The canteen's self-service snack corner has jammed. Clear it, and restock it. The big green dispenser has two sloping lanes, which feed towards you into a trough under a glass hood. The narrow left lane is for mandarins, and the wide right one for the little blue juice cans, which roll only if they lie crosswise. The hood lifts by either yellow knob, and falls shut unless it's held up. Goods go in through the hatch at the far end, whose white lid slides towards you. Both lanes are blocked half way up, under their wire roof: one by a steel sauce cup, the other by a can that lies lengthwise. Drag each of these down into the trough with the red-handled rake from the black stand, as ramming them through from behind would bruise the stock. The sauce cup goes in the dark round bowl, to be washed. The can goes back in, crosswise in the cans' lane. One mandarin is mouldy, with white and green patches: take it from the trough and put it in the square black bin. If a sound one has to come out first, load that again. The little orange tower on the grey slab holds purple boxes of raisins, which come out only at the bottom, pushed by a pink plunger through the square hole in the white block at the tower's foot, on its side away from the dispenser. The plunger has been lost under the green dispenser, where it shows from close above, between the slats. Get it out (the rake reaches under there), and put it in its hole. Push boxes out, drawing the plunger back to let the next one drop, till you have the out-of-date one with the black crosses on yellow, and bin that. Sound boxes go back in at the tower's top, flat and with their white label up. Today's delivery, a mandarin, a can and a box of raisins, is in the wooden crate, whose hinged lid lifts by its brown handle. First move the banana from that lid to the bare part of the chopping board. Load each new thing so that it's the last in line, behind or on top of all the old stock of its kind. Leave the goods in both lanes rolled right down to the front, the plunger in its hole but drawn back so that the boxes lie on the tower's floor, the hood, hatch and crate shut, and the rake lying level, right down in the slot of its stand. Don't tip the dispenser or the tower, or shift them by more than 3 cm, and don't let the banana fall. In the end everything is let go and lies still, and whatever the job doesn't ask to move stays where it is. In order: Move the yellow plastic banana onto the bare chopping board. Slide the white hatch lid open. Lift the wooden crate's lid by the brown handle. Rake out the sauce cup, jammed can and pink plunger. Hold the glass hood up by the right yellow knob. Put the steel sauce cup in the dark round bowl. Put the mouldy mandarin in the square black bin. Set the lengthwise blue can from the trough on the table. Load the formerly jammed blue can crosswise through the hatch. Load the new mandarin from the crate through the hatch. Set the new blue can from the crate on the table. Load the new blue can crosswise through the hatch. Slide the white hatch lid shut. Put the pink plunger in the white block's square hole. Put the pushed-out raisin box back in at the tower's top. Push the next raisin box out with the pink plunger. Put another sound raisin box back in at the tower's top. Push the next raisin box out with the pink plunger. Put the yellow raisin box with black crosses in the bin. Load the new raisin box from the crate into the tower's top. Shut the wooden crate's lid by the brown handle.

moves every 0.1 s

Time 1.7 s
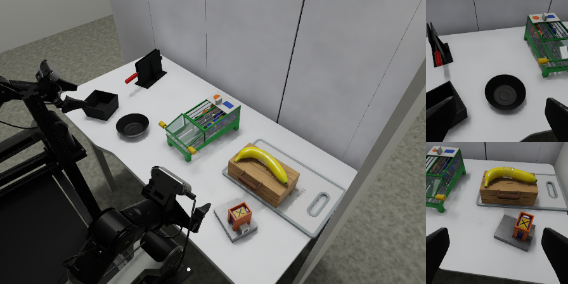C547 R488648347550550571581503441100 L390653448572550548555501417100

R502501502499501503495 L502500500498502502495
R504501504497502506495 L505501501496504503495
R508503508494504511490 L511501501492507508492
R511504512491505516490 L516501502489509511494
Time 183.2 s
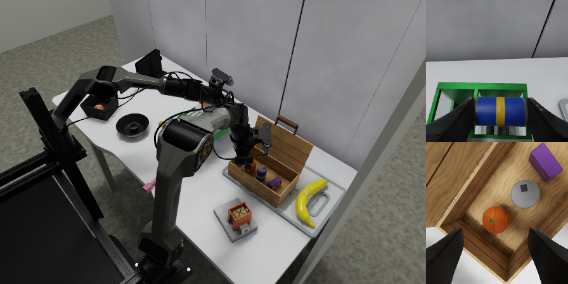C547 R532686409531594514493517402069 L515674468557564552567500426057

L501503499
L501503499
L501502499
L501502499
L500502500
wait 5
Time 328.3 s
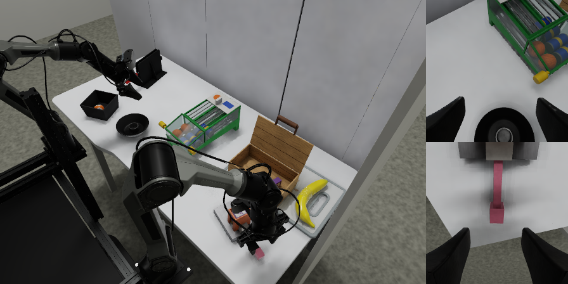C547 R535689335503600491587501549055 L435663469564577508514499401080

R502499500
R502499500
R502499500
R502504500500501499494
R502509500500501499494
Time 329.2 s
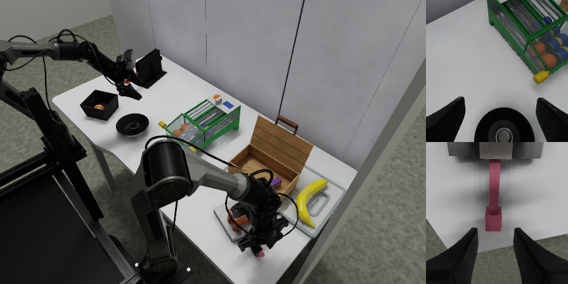C547 R536695335505599491587500550037 L435663469564577508514499401080

R499516500
R498513499
R498512499
R498510499
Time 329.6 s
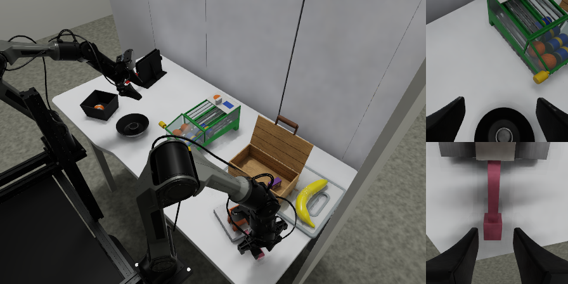C547 R536699335506599491587500550037 L435663469564577508514499401080

R498510499
R498511499
R497509499
R497505499
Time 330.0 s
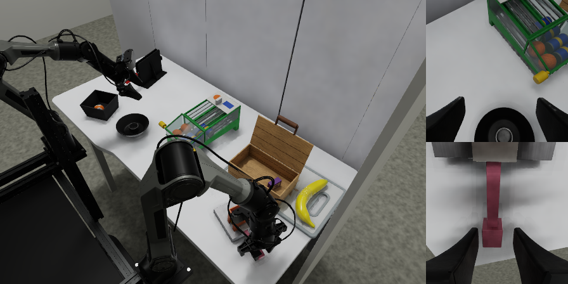C547 R536702335506599491587500550037 L435663469564577508514499401080

R497503499
R497502499
R497502499
R497502499
R497502499
R497502499
R498502500
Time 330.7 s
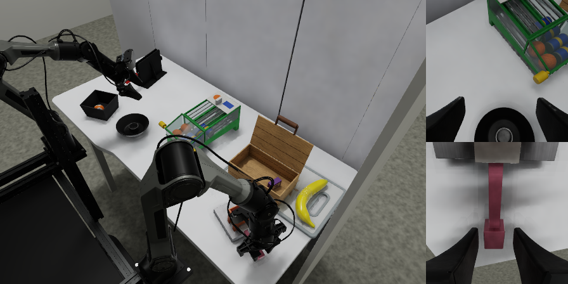C547 R536702335505599491587500549037 L435663469564577508514499401080

hold
hold
hold
hold
R500500500500500500494
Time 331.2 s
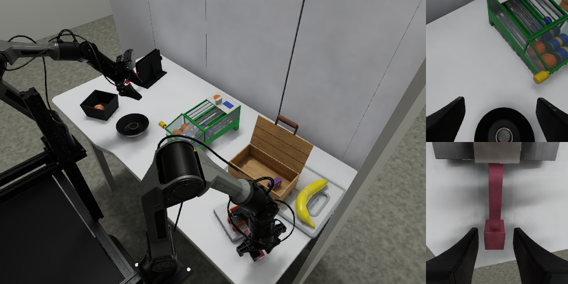C547 R536702335505599491587500549036 L435663469564577508514499401080

R500500500500500500494
R500500500500500500488
R500500500500500500488
R499500500500500500488
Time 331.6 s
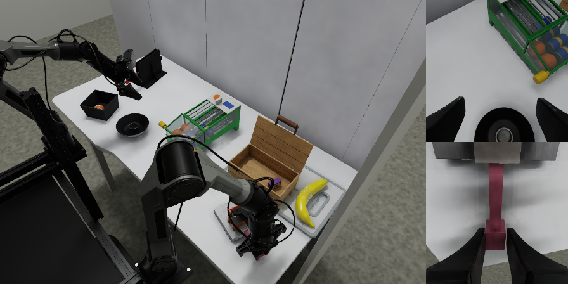C547 R536702335505599491587500549022 L435663469564577508514499401080

R500500500500500500488
R500500500500500500489
R500500500500500500494
R500500500500500500494
